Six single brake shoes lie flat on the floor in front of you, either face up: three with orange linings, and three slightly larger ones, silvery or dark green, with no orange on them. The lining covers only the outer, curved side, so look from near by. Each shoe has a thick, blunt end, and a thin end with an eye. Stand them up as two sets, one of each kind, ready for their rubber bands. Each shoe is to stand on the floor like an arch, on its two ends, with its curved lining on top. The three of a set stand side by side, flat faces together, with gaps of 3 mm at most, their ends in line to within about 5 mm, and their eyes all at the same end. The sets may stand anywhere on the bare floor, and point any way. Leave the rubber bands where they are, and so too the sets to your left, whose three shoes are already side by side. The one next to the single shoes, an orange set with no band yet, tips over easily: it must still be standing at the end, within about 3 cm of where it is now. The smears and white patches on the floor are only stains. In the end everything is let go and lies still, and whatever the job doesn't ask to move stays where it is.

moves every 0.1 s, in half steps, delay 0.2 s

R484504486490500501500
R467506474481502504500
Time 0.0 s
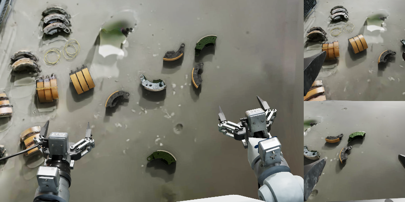C580 R559779299482559579597496525102e598702160 L451778286503559581600499497102e440701141

R451504470475502507500
R448510467469502506500e502522520
R449514472467502506500e504532531
R447518471467502504500
R451520474469504504500
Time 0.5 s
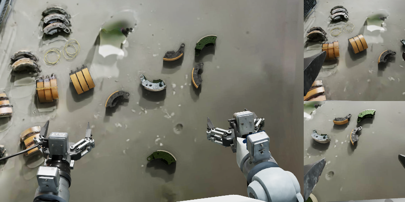C580 R549785290481578560597506523102e601706167 L451778286503559581600499497102e440701141

R447524471469500502500
R453530472470498500500e585532647
R453534474468500500500e543536630
R459536475468502498500
R456536477468502498500
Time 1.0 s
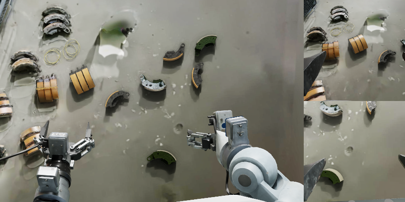C580 R537792280481592534598515514102e616714192 L451778286503559581600499497102e440701141

R459540475468504498500e480540586
R462542479468504498500e471538577
R464544478468504496500
R464546480468506496500
R463546475466506496500e457530569
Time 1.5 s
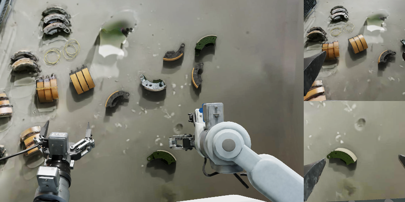C580 R527802273483598504598517505102e610724213 L451778286503559581600499497102e440701141

R469548476466506494500e464522580
R472548481467506492500
R470548478467506492500
R483530490481502494500e483504558
R491524491481502494500e494496570
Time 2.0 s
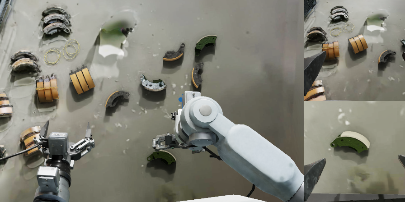C580 R517813265486596474599513495102e599731229 L451778286503559581600499497102e440701141

R491526489471504492500
R489528491467506490500
R494526497467504488500e475480610
R500522500473502489500e474478596
R503520504479502487500
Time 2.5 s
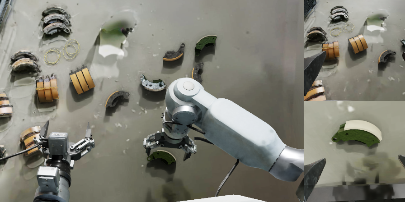C580 R512818260489586450599506488102e592731245 L451778286503559581600499497102e440701141

R500518498489500493500
R498516498
R497512496e506482535
R495510493e509478543
R506512501
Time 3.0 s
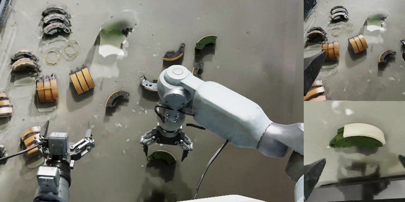C580 R510822259491581442599501487102e587728258 L451778286503559581600499497102e440701141

R502512498
R500508498e500490518
Re504490519
R506502503
R504502500
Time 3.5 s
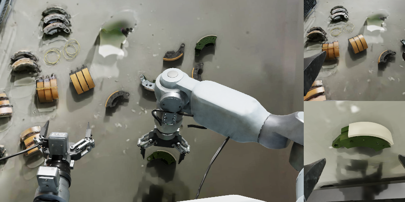C580 R510824259492581442599501488102e588726263 L451778286503559581600499497102e440701141

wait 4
R502512504
R500518504
R498518504
R496514502e493488523
R498514500e497486528
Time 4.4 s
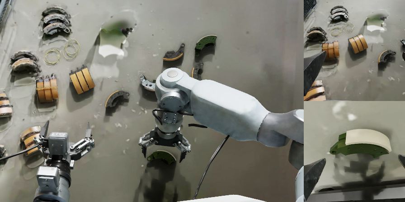C580 R510827260493581442599500488102e587725264 L451778286503559581600499497102e440701141

R506516503
R504516500
R500510500
R498504500
hold
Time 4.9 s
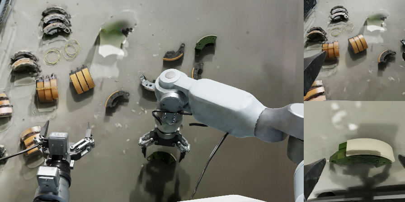C580 R511830260493581442599500487102e586724267 L451778286503559581600499497102e440701141

hold
hold
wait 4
R500500498500500500471
R500500500500500500471
R500500500500500500479
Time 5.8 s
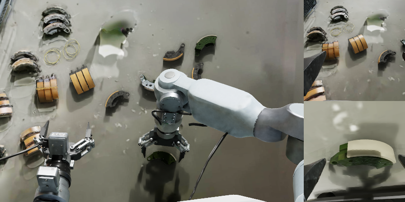C580 R510830260493581442599500488094e585724267 L451778286503559581600499497102e440701141

R500500500500500500485
R500500500500500500485
R500500500500500500485
R500480502
R498460504
R489452527507504509490
R480454548516506516490
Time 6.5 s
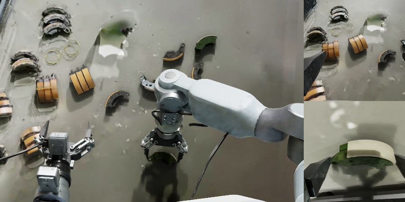C580 R511827260494581442599499488089e588723267 L451778286503559581600499497102e440701141

R483466560524506521490
R476474562525508525490e555478497
R479484560525508525490e551480492
R481492560527508525490
R479498558525510529490
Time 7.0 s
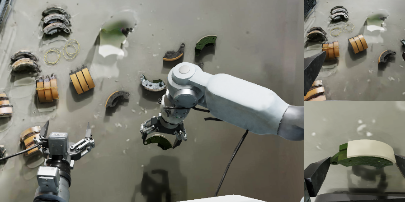C580 R506821277472589463596523483089e600719266 L451778286503559581600499497102e440701141

R482506552521508529490
R492504529510506515490
R495508522508506517490e522486501
R490512531515506528490e527484497
R508514521533464524490
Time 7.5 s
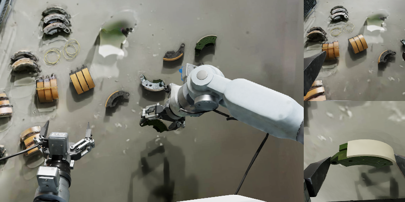C580 R501821286452585477588545482089e607716264 L451778286503559581600499497102e440701141

R510508503552424520490
R497496496556412521490
R500494500556412519490e496450566
R502496498556412519490e491446571
R504498500556412519490
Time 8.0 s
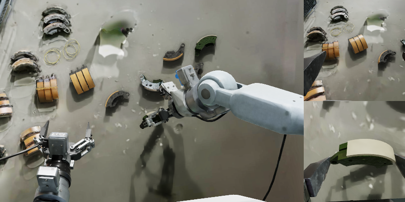C580 R502824289446582483564554554089e609710270 L451778286503559581600499497102e440701141

R502498498556412519490
R500498500558410519490
R500496502558412519490
R500496500556412519490
R497504506535452526490e500502498
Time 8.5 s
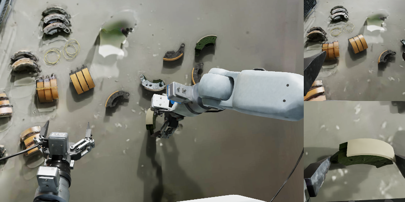C580 R502824289446582483479506598089e606701282 L451778286503559581600499497102e440701141

R492508513512490534490e514528469
R506520515500500532490
R505520513496496534490
R500518518495494528490
R504520515495494522490
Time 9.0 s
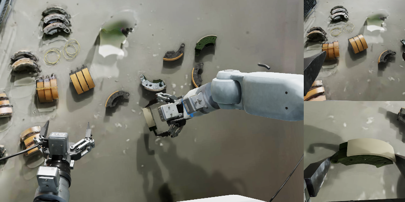C580 R500825290426564479464489593089e603704281 L451778286503559581600499497102e440701141

R503516512499498512490
R505518511
R500510504
R494506503e494516485
R496502502e498514486
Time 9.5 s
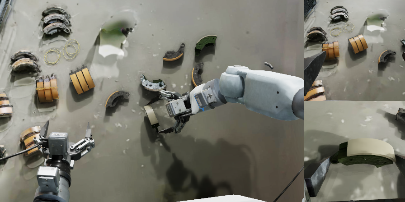C580 R501829292422559477463487592089e598710279 L451778286503559581600499497102e440701141

R496498503
hold
hold
hold
R498498502500500500514
R498500502500500500514
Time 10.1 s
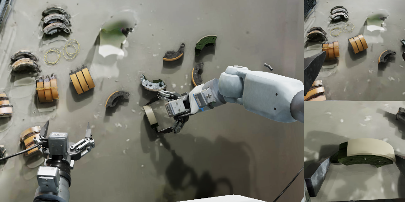C580 R501830292422558477463487592089e597711277 L451778286503559581600499497102e440701141

R498500500500500500511
hold
hold
hold
hold
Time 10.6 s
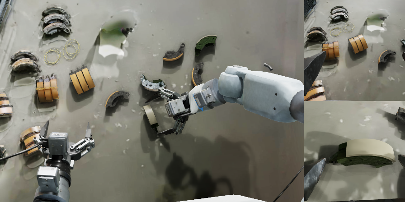C580 R501830292422558477463487592101e599710278 L451778286503559581600499497102e440703143

R514484504 L515508512493498495500
R525468507 L531514524485498492500
R542470517 L542518537481496490500
R548476520 L542530539477494487500e497566562
R552480522e532490486 L540538539476494485500e489566571
R553478527e534490484 L536544535475496489500
R549472526 L534548532475492489500
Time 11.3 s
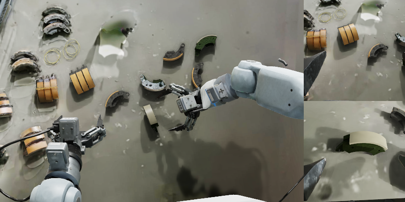C580 R512824296423559476462488592101e606706277 L460786291506574567599489503102e439714155

R550470522 L535550530475492487500e369532619
R547464524 L525556527472496495500e380524628
R547462524 L525556527472496495500
R547462524e532484484 L529554528473494493500
R545462524e533488480 L521556527473492493500e477522606
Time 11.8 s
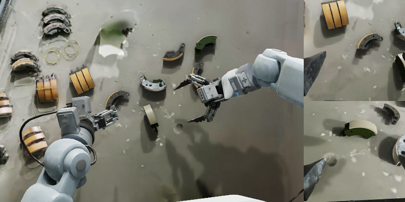C580 R525817301422558476463488592101e614701275 L469799298511588547597480515102e424725180

R544462523 L521556527474492495500e486518603
R544462519 L515558526474492497500
R545464524 L518552520472492495500
R543466525 L514544516472490495500e503506591
R526480515e512500485 L500524514484494500500e486496565
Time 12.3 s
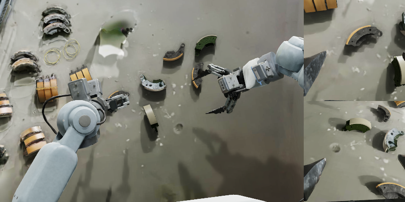C580 R537808307422558476463488592101e621696272 L476813303515596524594479528102e423730204

R525488513e510506483 L499518512484496500500
R525486513 L503522504474492499500
R531488514 L505520511472488499500e515498576
R527492513 L503516512472488499500e504490581
R519494512 L493516509472490501500
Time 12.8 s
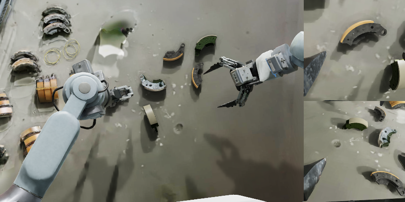C580 R544803310422558476463488592101e624695270 L479819304517598503590483540102e426731221

R517494512e501510488 L499516508472490501500
R517494510e502512486 L501514506472490501500
R515498508 L499512506472488501500e512476584
R515500506 L497512508476490501500e500468581
R515500506 L485514508479494506500
